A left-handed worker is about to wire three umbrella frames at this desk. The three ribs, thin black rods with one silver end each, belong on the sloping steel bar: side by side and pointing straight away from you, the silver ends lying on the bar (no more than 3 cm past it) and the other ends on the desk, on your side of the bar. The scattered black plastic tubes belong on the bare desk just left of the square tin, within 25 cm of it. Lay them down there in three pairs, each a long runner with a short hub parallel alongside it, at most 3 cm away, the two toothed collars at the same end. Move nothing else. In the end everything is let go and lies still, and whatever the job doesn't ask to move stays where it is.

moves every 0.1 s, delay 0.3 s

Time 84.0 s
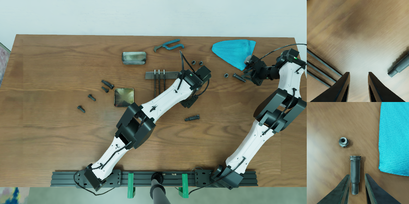C570 R619714363456582538555491583020 L538708323503599511570505429026

L521499475497528500500
L519505477497526500500
L514512480496522502500
L510516484496517502500
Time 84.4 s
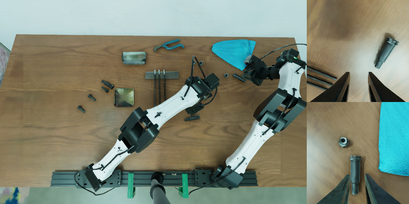C570 R619714363456582538555491583020 L545706316505599510549506413026

L508515487496513502500
L506513490496510501500
L506512491496509500500
L506511491496508500500
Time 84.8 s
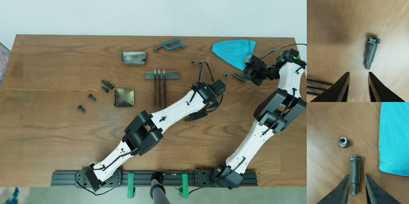C570 R619714363456582538555491583020 L548709311504600508533506406026

L507511491496508500500
L507512490496508500500
L506510491496507500500
L505507492497505500500
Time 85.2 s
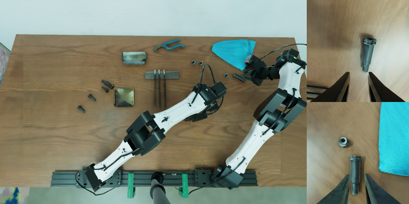C570 R619714363456582538555491583020 L549712310503600506528505404026

L504505494497504499500
L503504494497504499500
L503504495497503499500
L503504495497503499500
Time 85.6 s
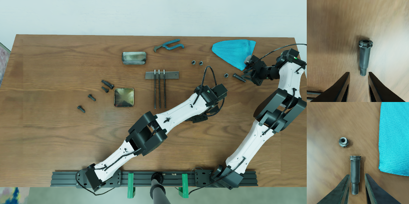C570 R619714363456582538555491583020 L550713309502600506525505403026

L502504495497502499500
L502503497
L501501498
hold
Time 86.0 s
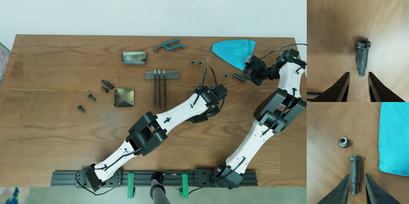C570 R619714363456582538555491583020 L550714308503600504523503403026

hold
hold
hold
L500508500500500501512
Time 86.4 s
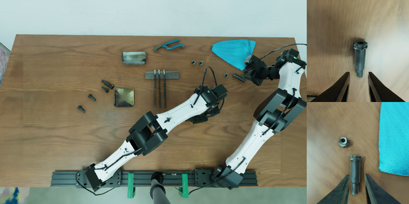C570 R619714363456582538555491583020 L551714308504600502522502403026

L500515500499500502512
L499519500499500503506
L499515499
L500510500
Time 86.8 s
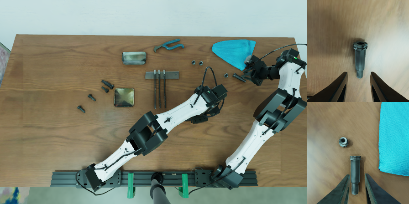C570 R619714363456582538555491583020 L551716308503600502522501403037

L501507501500500501500
L499509500
L497511500
L498507500
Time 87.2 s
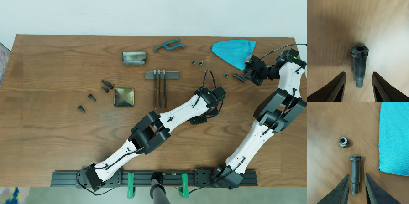C570 R619714363456582538555491583020 L551720308502600501522501402038

L498506500
L497508500500500502500
L496508499
L495508498499500503500
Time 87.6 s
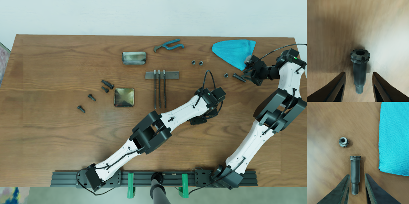C570 R619714363456582538555491583020 L552722308501600501522501402038

L496505498
L497502499
L497501499
L497501499
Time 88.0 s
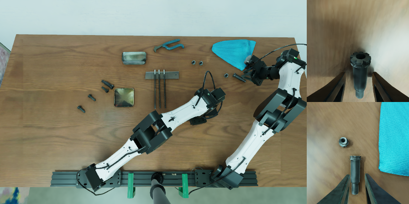C570 R619714363456582538555491583020 L551724308501600501522500402038

L497501500
L498501500
L498501500
L498501500
L498501500
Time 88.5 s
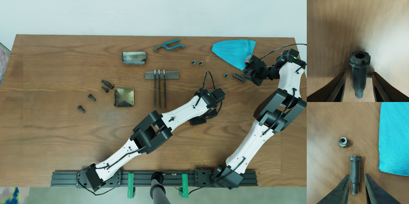C570 R619714363456582538555491583020 L551724308500600500522500402038

L498501500
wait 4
L499501499500500500462
L499500500500500500462
L500499500500500500484
L501499500500500500484
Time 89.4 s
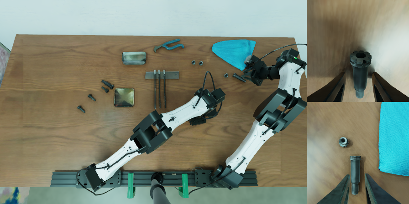C570 R619714363456582538555491583020 L551725308499600501522501402017

L501499500500500499484
L501485500501500498490
L501470500502500496490
L499457500503499494490
L498444502505498492490
L491439505506494490490
L482442508506490490490
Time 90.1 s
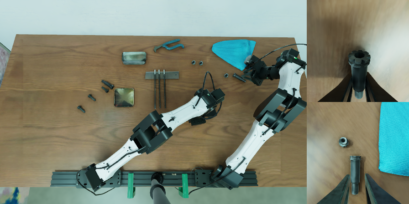C570 R619714363456582538555491583020 L549724307498600500522501402017

L472454509504486491490
L464464513503482493490
L460473514502479494490
L460477513502478494490
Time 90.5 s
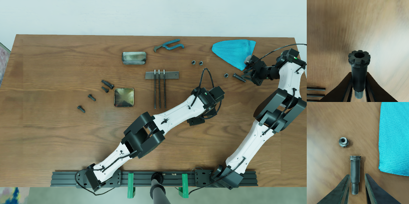C570 R619714363456582538555491583020 L545712306503600503524503403017

L461480511502478494490
L461480511503478494490
L461481512503477494490
L460482512503477494490
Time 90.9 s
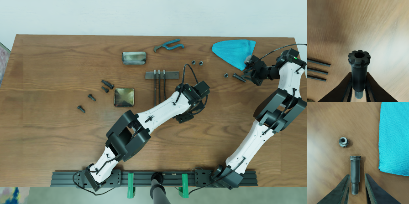C570 R619714363456582538555491583020 L530708308503600504543503410017

L460483512503476494490
L459484511503475494490
L460484511503475494490
L460484511503475494490
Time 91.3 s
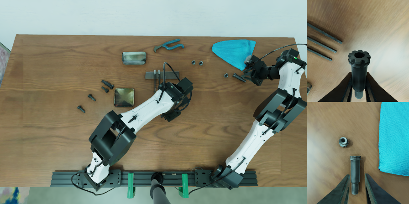C570 R619714363456582538555491583020 L517707310503600505559503419017

L460485511503475495490
L460486511503474495490
L460487511503474495490
L460487511504473495490
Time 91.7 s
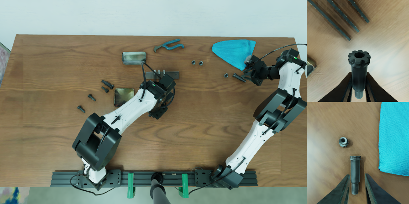C570 R619714363456582538555491583020 L501706311503600506578502437017

L460487511504473495490
L460487510504472495490
L459488511504472495490
L459488510504472495490
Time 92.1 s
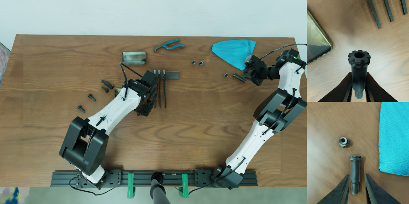C570 R619714363456582538555491583020 L487706313502600507591501458017

L459488510504472495490
L460489510505472496490
L460489510505471496490
L459489510505471496490
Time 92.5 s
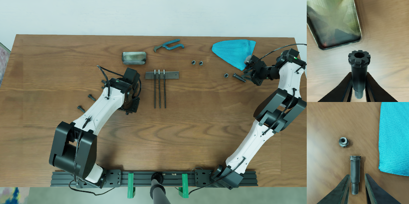C570 R619714363456582538555491583020 L473705315501600508599500485017

L458489510505471497490
L458489510505471497490
L458490510505471497490
L457490510505471497490
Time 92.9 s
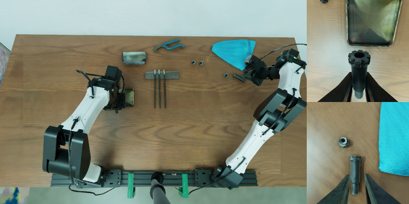C570 R619714363456582538555491583020 L459705317500600508599499513017

L457491510505471497490
L457492511505471498490
L458495512505472498490
L458499514504472498490
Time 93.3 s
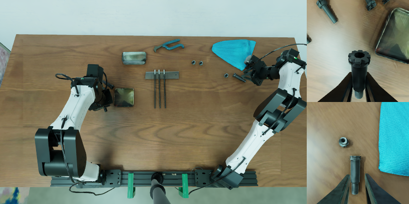C570 R619714363456582538555491583020 L445705318498600509592498540017

L470498513503480499490
L474501514503483499490
L475501515503485499490
L473503514503484499490
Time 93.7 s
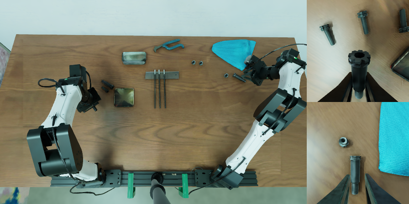C570 R619714363456582538555491583020 L433707318497600507578498562017

L479500512503487499490
L485500512503490500490
L488501513503492500490
L488502513503493500490
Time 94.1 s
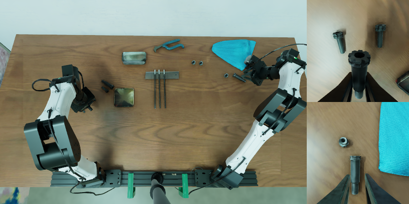C570 R619714363456582538555491583020 L427711319497600505570498571017

L487501512503493500490
L488500512503493500490
L488499512503493500490
L488500512503494500490
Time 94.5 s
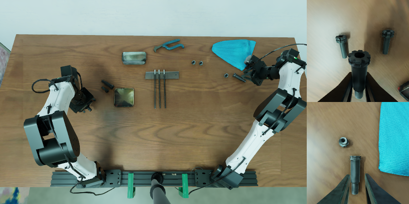C570 R619714363456582538555491583020 L426714319498600503568499574017

L488499512504494500490
L490497512504495500490
L492495511504495500490
L493494511504496500490
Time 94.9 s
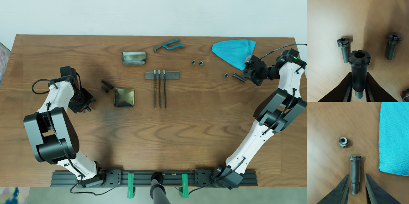C570 R619714363456582538555491583020 L424717319498600501566500575017

L493493511504496500490
L492493511504496501490
L492493511504496501490
L494494509503496500490
L496496505502498500490
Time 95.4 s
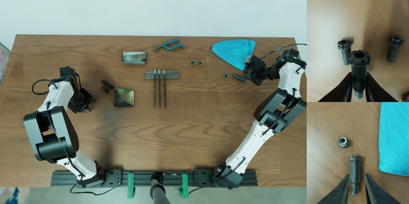C570 R619714363456582538555491583020 L424717320498600502565500576017

L499499502
L500500500
hold
hold
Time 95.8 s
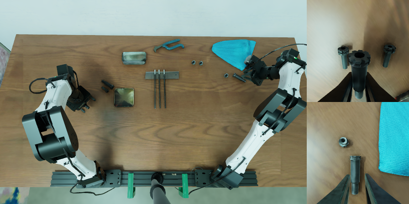C570 R619714363456582538555491583020 L422715322498600504563498578017

hold
R500508500499500501518 L500507500499500500490
R500514500498500501518 L500513500498501499490
R500519500497501501509 L500517498496501499490
R500520499497501501500 L501513497496501499490
R499523498496501502500 L500510498
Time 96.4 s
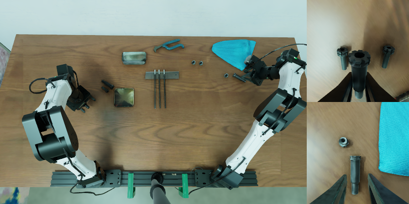C570 R619714363456582538555491583037 L422717323498600505563498578017

R498526496495501503500 L500508500
R498528497495501503500 L500509499498501500490
R498528497495501503500 L501510497497501499490
R498525497496501503500 L501509497497501500490
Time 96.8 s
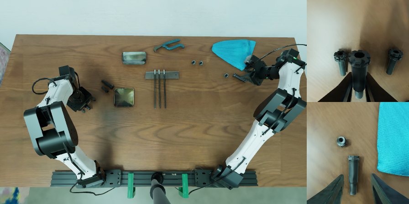C570 R620715363457582538555490583037 L422720323499600503563499578017

R499523497496501502500 L500507498
R498522497496501502500 L500506499
R498522496496501503500 L500505498
R498521496496501503500 L501505497
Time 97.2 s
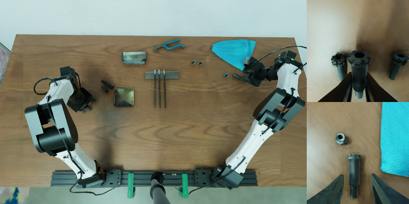C570 R620718363456582537555491583037 L422723323499600500563500578017

R497520496496501503500 L501504496
R498518496496501502500 L501504496
R498517496496501502500 L501503496
R498517497496501502500 L501503496
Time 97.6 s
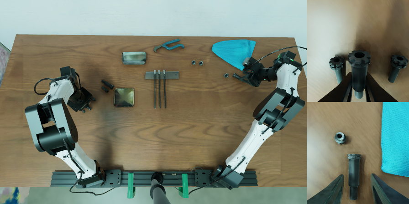C570 R620719363456582537555492583037 L422723323499600501563500578017

R498515497496501502500 L501503496
R499510498 L501503496
R500502500 L502503496
R500497501 L502502497
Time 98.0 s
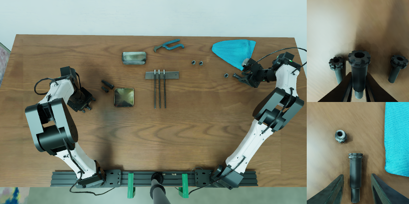C570 R619723363455582535555495583037 L422723323499600501563500578017

R501497501 L501502498
R501498501
R501498501
R501497501
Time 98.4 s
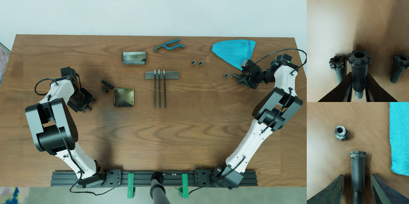C570 R619724362455582534556496583037 L422724322500600500563500578017

R501497501
R501498501
R502497501
R501498501
R501498501501499499462 L500500500499500499514
R501498501501499500462 L500500500499500499509
R500498501501500500484 L500499500500500500506
R499499501501499500484 L500497502
R498500499500499501484 L500497501
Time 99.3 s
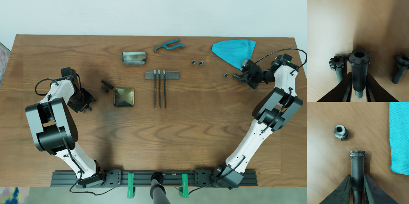C570 R619724363455583535556496583017 L422725322500600499563501578027

L500497501
L500497501
R499496500501500500490 L500496502
R499491501 L500495502
R499482500502500500490 L499492503
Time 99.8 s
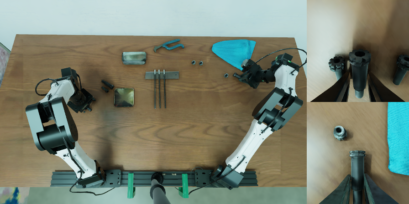C570 R620724363455583535556495583017 L422725322500600499563501578025

R500473501503500499490 L499490503503500501500
R498460502505500497490 L498486505504500501500
R496445504508500496490 L498482505505500501500
R485440502508500495490 L498479506506500502500
R473445498506500495490 L499478506506501502500
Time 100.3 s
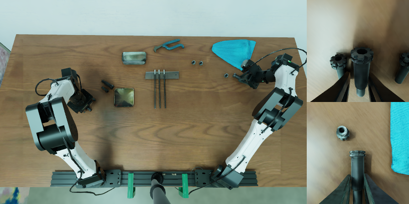C570 R619723362455583533556497583017 L423725321500600498563502578025

R463457497503501496490 L499479505506500501500
R456472496500501497490 L499480504505500501500
R455481494498502497490 L499480504505500501500
R457486492498503497490 L499480505506500502500
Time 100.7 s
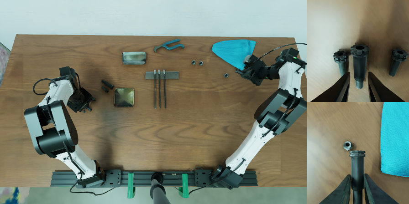C570 R613708362458582539554489583017 L423720321499600501563500578025

R457487492498503497490 L499479505506501502500
R457486491498503497490 L499479504506501502500
R458487492499503497490 L498480503506500501500
R458488492499503498490 L498480502506501502500
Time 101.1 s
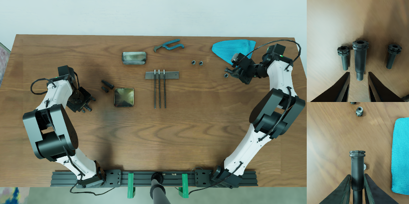C570 R598706360459584536553489584017 L422716321498600504563498578025

R458489491499503498490 L498481500506501502500
R458490491499503498490 L498482498505501502500
R457490491500503498490 L497484495505501501500
R457489492500502498490 L497486493504501501500
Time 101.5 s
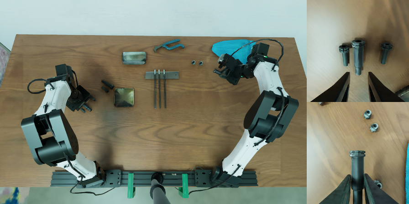C570 R584706358460585534552490585017 L422711322497600508564496577025

R458490491500502498490 L496487492504501501500
R459490492501502498490 L496487491504501502500
R459490491501503498490 L496488490504501502500
R459490491501503498490 L495489490504501502500
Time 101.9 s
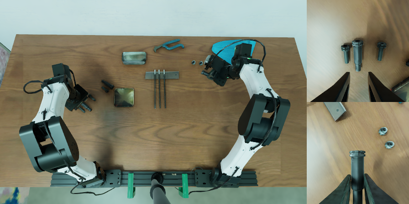C570 R569705356461586533550490586017 L421707322495599513565493576025

R459490492501503499490 L494489490505502502500
R460490492501503499490 L494490490505502502500
R460491492502503499490 L494490491505502503500
R460491491502503499490 L494491491505502503500
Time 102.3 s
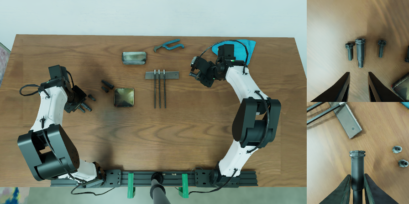C570 R554705354461587532548490587017 L421704319494599516566492575025

R459490491502503500490 L494492490505502503500
R460490492502503500490 L493492489505502503500
R461490492503503500490 L493493489504503503500
R461490492503504501490 L493493490504503503500
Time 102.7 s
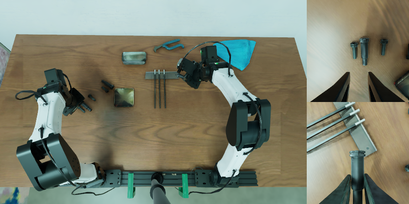C570 R541705353461587531546489588017 L419702316492598520567491574025

R461491492502504501490 L493494490504503503500
R461491492502504501490 L493495489504502503500
R460491494503504502490 L493496489504502504500
R459492496503504502490 L494497489504502504500
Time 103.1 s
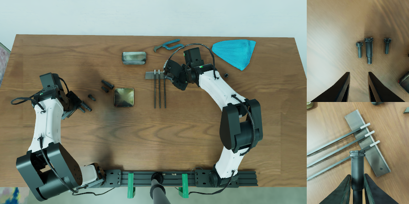C570 R524705350460586532545488589017 L417699313490597523569490571025

R459493497503505502490 L494498488503503504500
R458494499503505503490 L493498488503502503500
R458496501502505503490 L493499488503502504500
R458498500501506503490 L493499489503502504500
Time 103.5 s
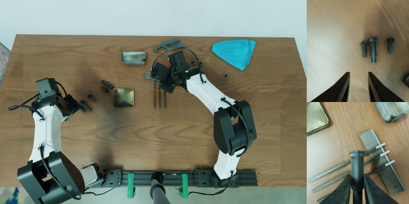C570 R510704347458585533544488589017 L415699309487596527571490570025

R457498500502506503490 L493499488503502504500
R457497500502506504490 L492499488503502504500
R457496500502506504490 L493499488503502504500
R457496501502507504490 L493500489503502504500
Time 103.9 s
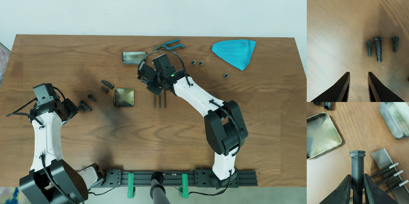C570 R496704345456583534546488588017 L413698306485594529572491568025

R456496501502507505490 L494500488503502504500
R456496500502507505490 L494500488502502504500
R456497500502507505490 L494500488502502504500
R456497500502508506490 L493500489502502505500
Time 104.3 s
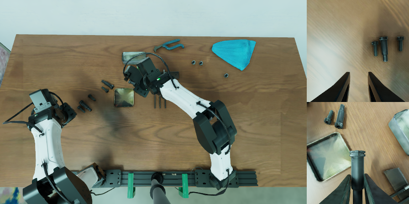C570 R481704343453581535547489587017 L411698302481593531573492567025

R456496500502508506490 L493500488502502505500
R456496500501508506490 L493500488502501505500
R456496500501508506490 L493500488502501504500
R457497500500509506490 L493501488502501504500
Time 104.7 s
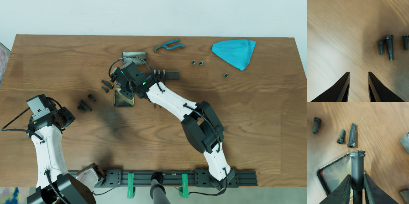C570 R468704341450579537550491586017 L410698299479592533575494566025

R458501498500509506490 L493501489502501505500
R458505497499509506490 L494500489502501505500
R473505499499508504490 L496500492501501503500
R477507500499507503490 L496501493501501503500
